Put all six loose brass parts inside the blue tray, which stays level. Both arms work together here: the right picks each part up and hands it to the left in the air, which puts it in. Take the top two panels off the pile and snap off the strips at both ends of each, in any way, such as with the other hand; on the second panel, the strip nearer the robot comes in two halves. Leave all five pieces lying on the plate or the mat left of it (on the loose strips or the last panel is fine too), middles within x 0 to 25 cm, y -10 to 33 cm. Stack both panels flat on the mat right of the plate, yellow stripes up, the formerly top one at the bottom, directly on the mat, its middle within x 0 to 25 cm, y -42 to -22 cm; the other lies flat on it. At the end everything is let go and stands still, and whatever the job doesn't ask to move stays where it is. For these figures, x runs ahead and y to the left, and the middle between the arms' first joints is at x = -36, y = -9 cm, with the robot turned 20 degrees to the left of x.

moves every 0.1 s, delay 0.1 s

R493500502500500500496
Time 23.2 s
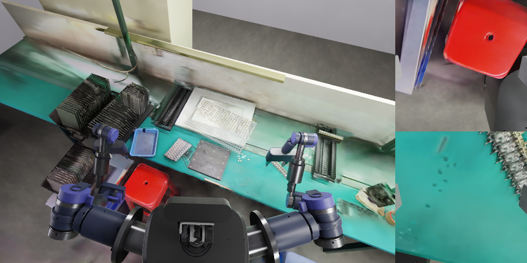C557 R622796377501600500600499498090e628779319 L387790385501600502600499495090e379778329

R486501504500500500495 L501501498
R472501508500500500485 L501502498
R460502512500500500487
R450501516500500500479
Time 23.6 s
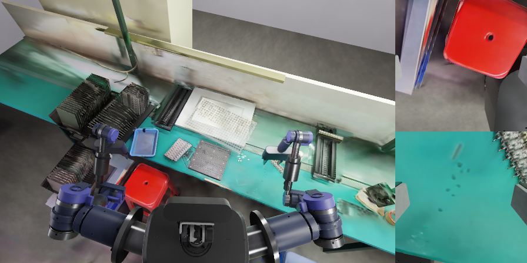C557 R612796381501600500600499498074e621779322 L387790385501600502600499495090e379778329

R444501518500500500482
R441500518500499500477
R441500518500499501481
R446501517500500501481
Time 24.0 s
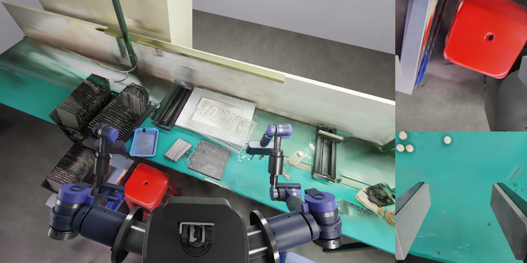C557 R592796389500600500600500497043e608777328 L387790385501600502600499495090e379778329

R452501515500500500485
R465506510500499500489
R477512505500500500493
R488516502
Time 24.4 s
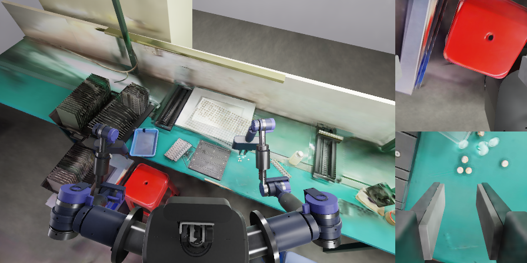C557 R573797396499600501600501497022e595773332 L387790385501600502600499495090e379778329

R496517500
R498510499
R499504498
R500502498
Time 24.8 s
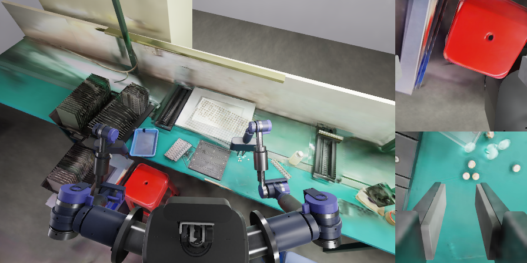C557 R572801396499600501600501497022e595774330 L387790385501600502600499495090e379778329

R499502499
R499502499
R500502499e504500501
hold
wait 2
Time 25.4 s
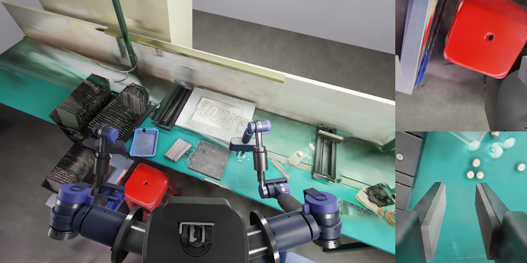C557 R571801396499600501600501497022e595774330 L387790385501600502600499495090e379778329

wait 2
R505501500498498500500
R512503500497496500500
R524505501494494499500
R534508501491492499500
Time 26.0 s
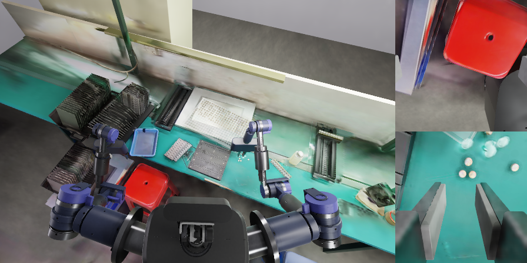C557 R577804395500600495600500503022e599774332 L387790385501600502600499495090e379778329

R534510501491492499500
R532511501492493499500
R520517501495495500500
R511523501498498500500
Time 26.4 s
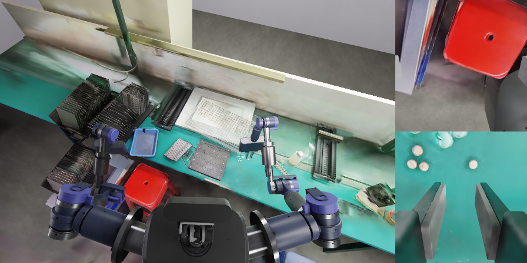C557 R590808396502599485599500514022e607773335 L387790385501600502600499495090e379778329

R505520501
R501516499
R500508500
hold
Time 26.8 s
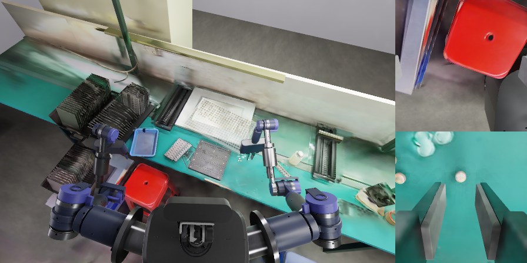C557 R591815396502599484599500514022e609774333 L387790385501600502600499495090e379778329

hold
hold
R500504499
R500509500
R500511500
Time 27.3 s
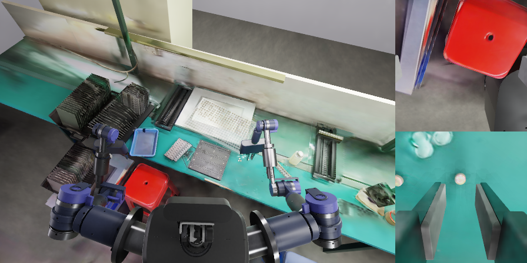C557 R591816396502599484599500514022e609774333 L387790385501600502600499495090e379778329

R500510499
R501505499500500500485
R501501500500500500485
hold
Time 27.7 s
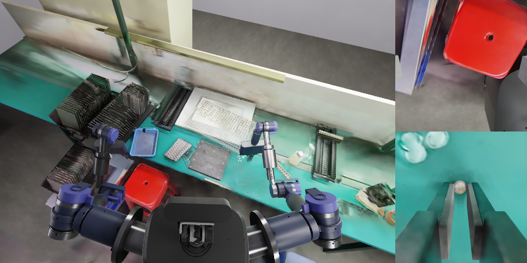C557 R591819396502599484599500514009e609775331 L387790385501600502600499495090e379779329

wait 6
R500493500 L508500504503503498500
R500486500 L517500507506506497500
R496475500500499501500 L534501513512513494492
R493466501501499503500 L548502519517518491492
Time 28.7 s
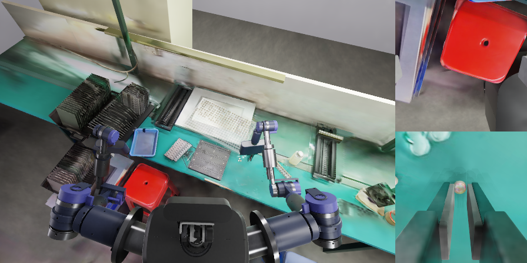C557 R590814395502599483599501515009e609774333 L394790389507599513599495484085e380780325

R483469501503498511500 L559503522521521488489
R473475501504497517500 L565503524523524487491
R457481502505496525500 L567504521524525487488
R445486501507495532500 L568504519525526486490
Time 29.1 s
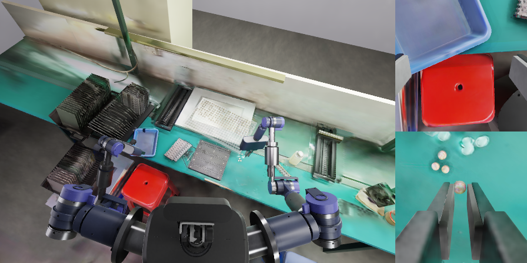C557 R581803396483598489596519519009e606773334 L418791397530589535587489452072e382785313

R440487499508494536500 L568503515525526486488
R439488499508493537500 L569503513526526485490
R438487499507494537500 L571504509526528484487
R437486499507494537500 L571503505527529484489
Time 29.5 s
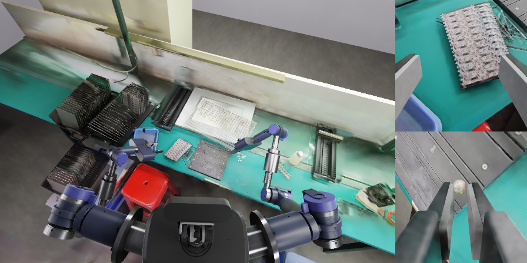C557 R556797398436577497571561534009e597777325 L450791403566561544555501417055e383789297

R438485499508494538500 L570503501528529484486
R439486499507494537500 L570503498527530483489
R446490500505495528500 L570501498527530483487
R453494501503497519500 L569501499527529484489
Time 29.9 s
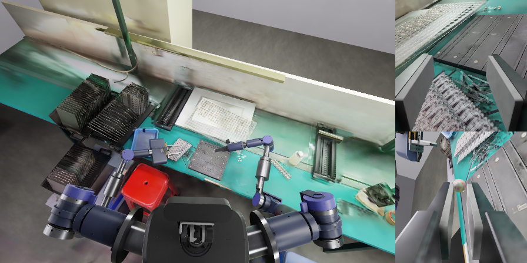C557 R527792398405529495523584550009e585778318 L483795402595521521512536408033e387788302

R467499501501499509500 L561495500518520488493
R480500501 L554492500509511493500
R491500500e504502499 L539495498505505497500
R497500500e508503499 L524494500
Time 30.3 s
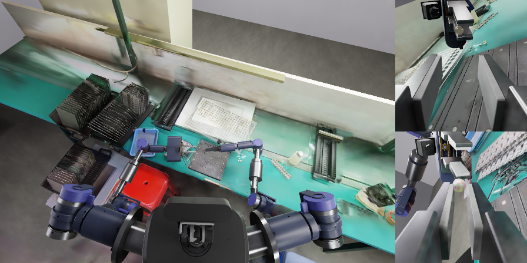C557 R516790398402521495515584552009e581776317 L507792401600506502498553415027e399785316

L512498499
L503499500
hold
hold
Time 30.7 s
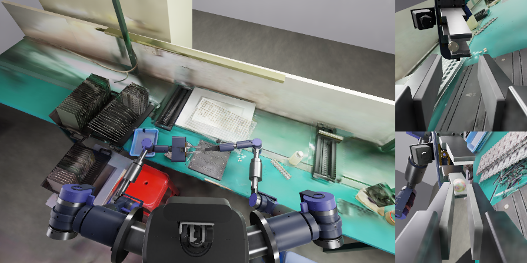C557 R516790399402521495515584552009e582777317 L510792400600506502499553415027e402784317

L503499500
L506499501
L508499502
L508498502
L508498502e497498506
L508498502e496498507
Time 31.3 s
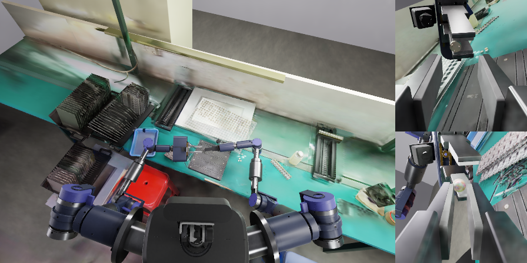C557 R516790399402521495515584552009e582777317 L513792401600506502499553415027e403784317

L505498500500500500480
L500500500500500500480
L500500500500500500494
hold
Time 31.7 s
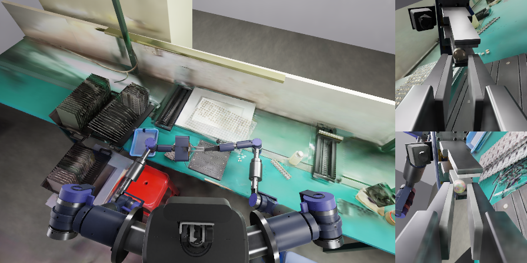C557 R516790399402521495515584552009e582777317 L515791401600506503499552414011e403784319

hold
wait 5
R500500500500500500512
R500500500500500500511
hold
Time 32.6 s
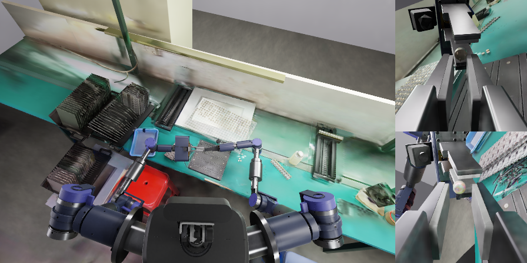C557 R516790399402521495515584551021e582777317 L515791401600506503499552415010e403784319

hold
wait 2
R508499499 L492501500
R516498499 L485502501
R529501499499501493500 L470505505495496504500
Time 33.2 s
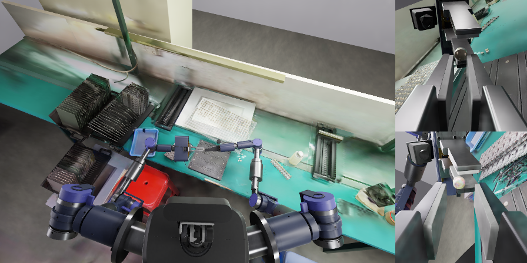C557 R519790398402521494515584552020e584778317 L512791402600507502498553415010e399784318

R540504500497503485500 L456506509491491508500
R545510500494505473500 L445507512487485513500
R548514501492506465500 L438509515483481517500
R554516502492507459500 L435509515483480519500
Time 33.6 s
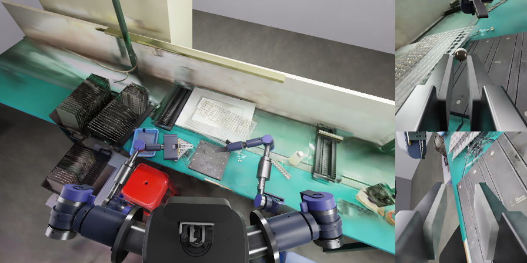C557 R538795397416554497549578540020e591778320 L490793408595526519510534406010e386785313

R557516502492507455500 L434509516483480519500
R559517502491507455500 L434508516483480519500
R559515503491508455500 L435507516483480519500e487494513
R550513503493506461500 L436507516483481519500e492492522
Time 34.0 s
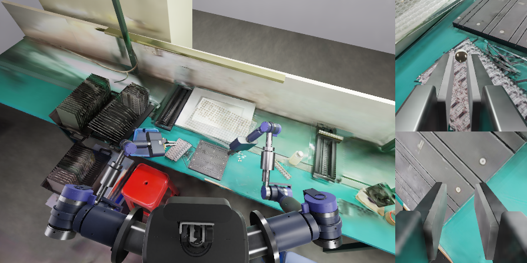C557 R563802397468594491592533522020e599774331 L461798414573559533532513406010e375783314

R541512502494505468500 L435507517482480518500
R527520501495504479500 L435505517482480518500
R515526502497502488500 L435505516482480519500
R507524500499501495500 L439505515483482518500
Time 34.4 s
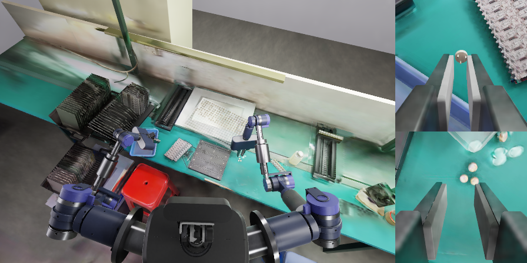C557 R575810397501599484599502515020e601771337 L434801422542585531558501419010e372777327

R502519500 L443504515484483516500
R501510499 L457511511488487512500
R500502499 L471516508492491508500
L485518504496495504500
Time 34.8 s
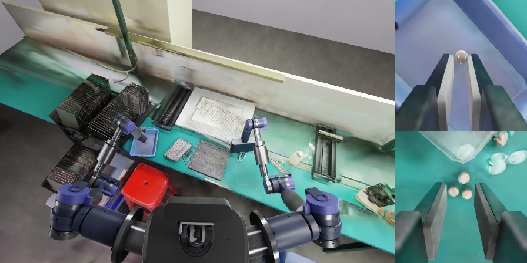C557 R576815397501599484599501515020e601772336 L416804427521595522572500431010e371771339

L495517502
L499510500
L500502500
hold
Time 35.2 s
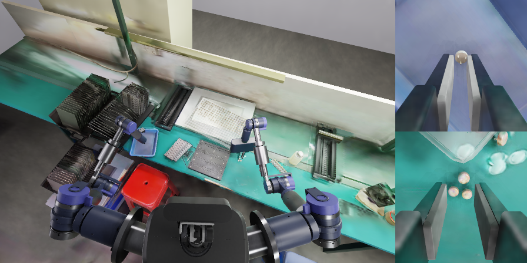C557 R576815397501599484599501515020e601772336 L413810428518596520575500433010e371771338

hold
R502505500 L500508500
R503509500 L500515500
R503511499 L500517499
R501510499 L500517499
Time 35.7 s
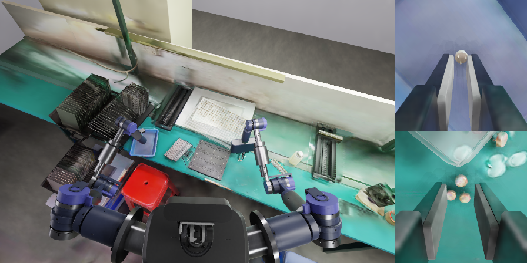C557 R576818397502599484599501514020e602772335 L413814428518596520575500434010e371771337

R500506500500500500487 L500510500500500500515
R501501500500500500487 L500503500500500500515
R501500500 L500500500500500500505
hold
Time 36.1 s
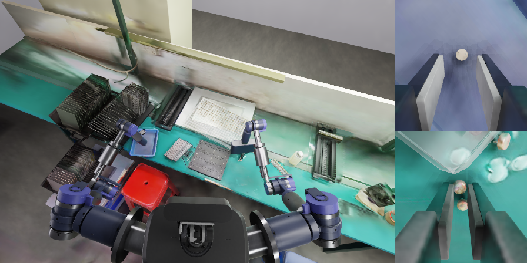C557 R577820397502599484599501514010e602773334 L412817428518596520575500434024e371772336

hold
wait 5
R500492500 L500492500
R499484500 L500484500
R496473501501499502500 L507474499502502498500
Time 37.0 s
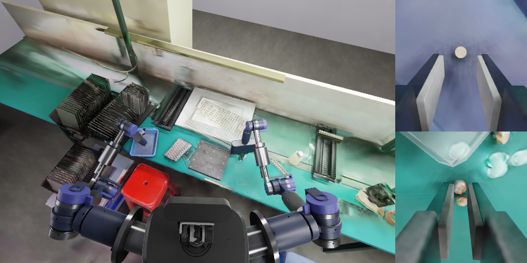C557 R577817396502599483599501514010e602772335 L412815427517597520574500433024e371772336

R493464501501499505500 L513467498504504496500
R481468500503497515500 L526475494508509492500
R470475500505496523500 L538483491512513488500
R456481500507495532500 L553489487517518484500
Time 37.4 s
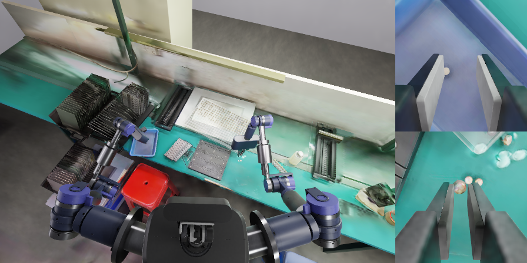C557 R571804398487598487597515518010e601772336 L421804427528592527567501426024e371773334

R445485500509493540500 L562493483520522481500
R442485498509493544500 L565492482521522480500
R442485496509493545500 L565493481520522480500
R441483497509492545500 L566493480520522479500
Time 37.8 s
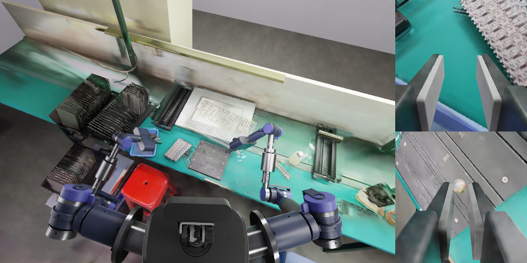C557 R548797399434575497570563535010e596777325 L448799419563569536540511409024e371781318

R442484497508492544500 L566493480519522479500
R448487499506495534500 L566492481519522479500
R453492500504497524500 L566490481520522479500e532505503
R466497500502498512500 L565490482519522479500e541502514
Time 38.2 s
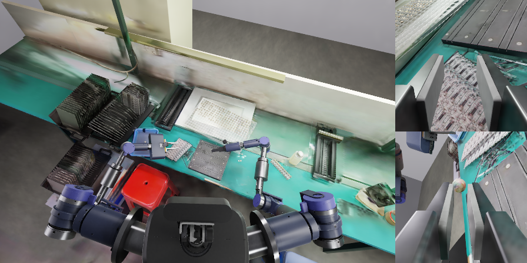C557 R522792398403525495519584551010e586778317 L480797408593531521509536407024e380785311

R478501500500499504500 L567489482518522479500
R490500500 L558488488512514486500
R498499500 L550492493505507493500
L536494496502504497500
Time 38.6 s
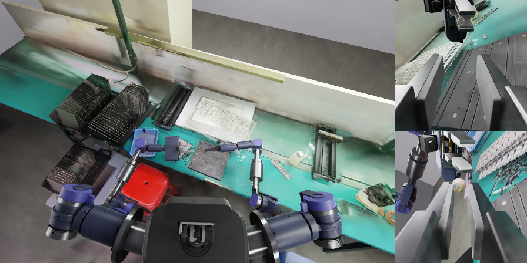C557 R517791399402520495515585551010e583777317 L501794403600509504499551414024e394785317

Re507503499 L523495498
Re507503499 L511499499
L503499500
hold
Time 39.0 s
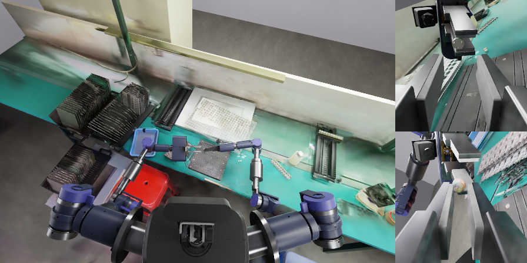C557 R516790399402520494514584552010e584778317 L510792401600506502498552414024e400784319

hold
hold
L504499500
L509499499
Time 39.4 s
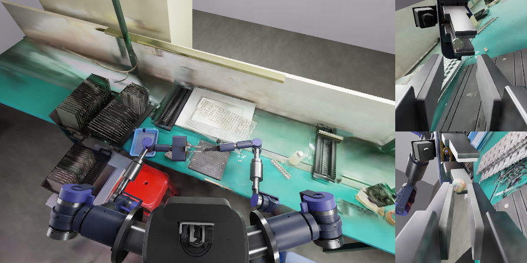C557 R516790399402520494514584552010e584778317 L510792402600506502498552414024e401784319

L511498499
L511497499
L506499500500500500482
L501500500500500500482
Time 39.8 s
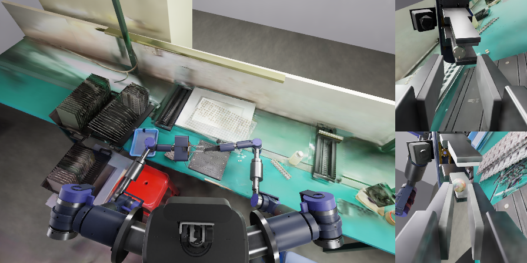C557 R516790399402520494514584552010e584778317 L514791402600506502499552414010e402783319

hold
hold
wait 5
R500500500500500500511
R499500500500500500511
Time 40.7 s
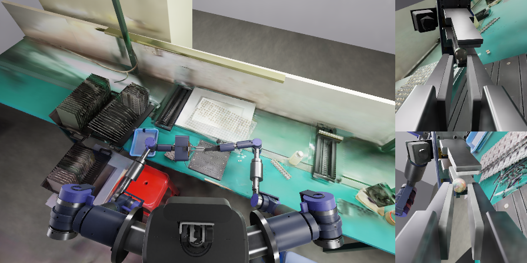C557 R516790399402520494514584552017e584778317 L514791402600506502499552415010e402783319

hold
hold
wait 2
R507499500 L492501501
R514499499 L484502501
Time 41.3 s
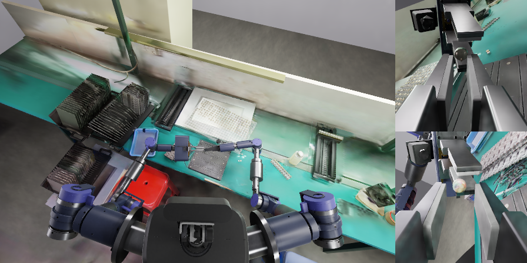C557 R517790399402520494514584552021e586778318 L514791401600506501498552415010e400784318

R526501498502497494500 L466504505495493505500
R537502498504494488500 L451506509489488510500
R539507498508489480500 L441508512485483516500
R538511498512486474500 L433511515481478520500
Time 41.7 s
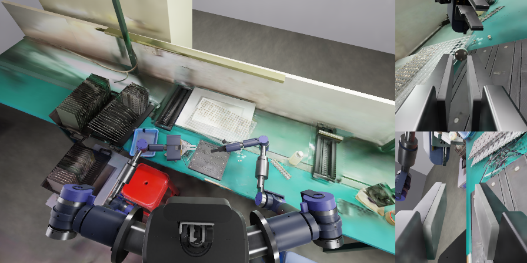C557 R528792397406533488521580556021e592778321 L498792405598517513505541409010e392785314

R543513499515483468500 L430510515481477521504
R547513500516480464500 L430513515480477522500
R549513500516479463500 L430511515480477522500
R549514500516479463500 L431509515480478521500e494492524
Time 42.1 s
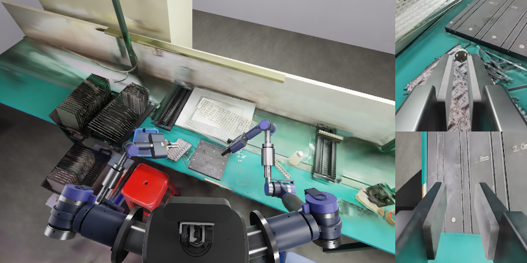C557 R550799395446581478536546581021e605773335 L465798412574559534533513406010e377784313

R549513500516480463500 L431507516480478521500e498488535
R548511500516481464500 L432505516480477521500
R540512500513483470500 L434506515480478520500
R532513500510487476500 L435505515481479520500
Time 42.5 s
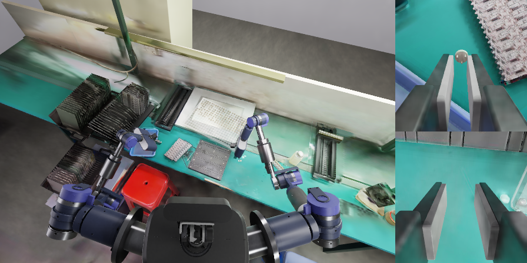C557 R569804394499599490524510596021e612769340 L436802419539587530561500421010e375778326

R520519500507492485500 L452511512486484515500
R512527500504495491500 L467516508490489510500
R506524500502497496500 L483519504494494505500
R501518499 L494517502
